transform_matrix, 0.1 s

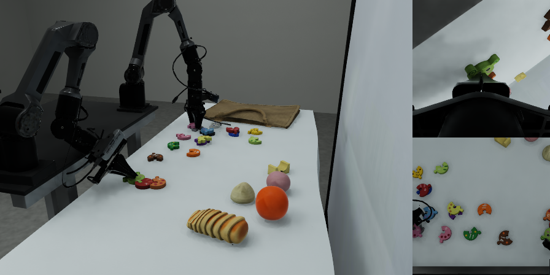R 185 -121 23, 75 22 -62, 21 81 55, 0. L 220 367 27, 0 0 -100, -65 76 0, 49. Camera 627 -930 459, -25 91 -34, 96 27 0
right matrix: -0.620 0.214 0.755 0.185 0.548 0.806 0.222 -0.121 -0.561 0.551 -0.617 0.023; gripper: 0.000
left matrix: -0.763 -0.646 -0.001 0.220 -0.646 0.763 0.003 0.367 -0.002 0.003 -1.000 0.027; gripper: 0.049

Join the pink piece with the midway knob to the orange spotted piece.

right matrix: -0.631 0.233 0.740 0.183 0.546 0.811 0.210 -0.122 -0.551 0.537 -0.639 0.019
left matrix: -0.759 -0.651 -0.009 0.217 -0.651 0.759 0.002 0.364 0.006 0.007 -1.000 0.033; gripper: 0.006
